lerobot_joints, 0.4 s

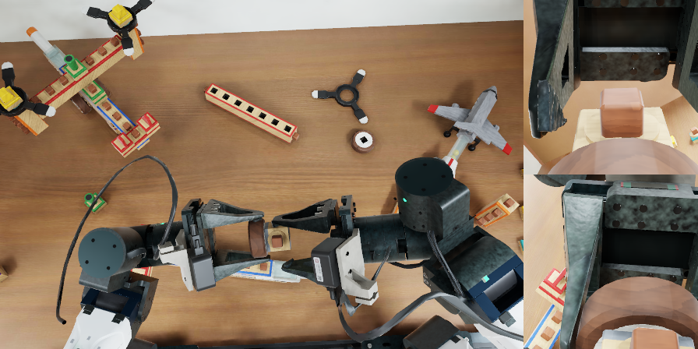R joints 30 51 53 -33 -54 -61, 147 -7 342, 3 96 -29, 82 14 55, 55. L joints -18 51 21 46 69 18, 162 32 324, 3 -99 11, -85 -9 -53, 51. Camera 30 27 893, 36 -1 -93, -5 -100 -1
{"right_j1.pos": 29.6, "right_j2.pos": 51.1, "right_j3.pos": 53.4, "right_j4.pos": -32.6, "right_j5.pos": -54.1, "right_j6.pos": -60.6, "right_grip.pos": 57, "left_j1.pos": -18.3, "left_j2.pos": 51.3, "left_j3.pos": 21.2, "left_j4.pos": 46.5, "left_j5.pos": 69.4, "left_j6.pos": 17.6, "left_grip.pos": 54}

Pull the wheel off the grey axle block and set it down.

{"right_j1.pos": 31.6, "right_j2.pos": 52.5, "right_j3.pos": 51.6, "right_j4.pos": -28.0, "right_j5.pos": -48.1, "right_j6.pos": -55.6, "right_grip.pos": 58, "left_j1.pos": -18.3, "left_j2.pos": 51.3, "left_j3.pos": 21.2, "left_j4.pos": 46.5, "left_j5.pos": 69.4, "left_j6.pos": 17.6, "left_grip.pos": 11}
